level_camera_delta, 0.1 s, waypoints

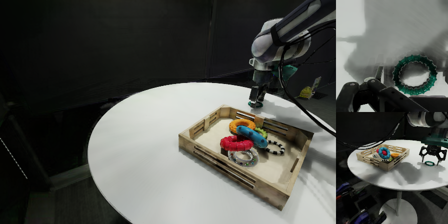R 404 362 678, 3 100 -2, -72 1 -69, 88. Camera 369, -2 49 87, 100 4 0

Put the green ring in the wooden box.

R495502504502500504460
